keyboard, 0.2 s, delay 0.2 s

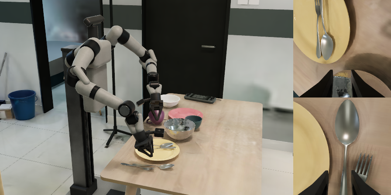R 20 765 1340, 45 89 8, -14 16 -98, 26. L 57 718 1637, 6 84 -53, -10 54 84, 21. Camera 840, 0 34 94, 100 0 0

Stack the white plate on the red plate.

L> d3 r7 w51 q2 z7
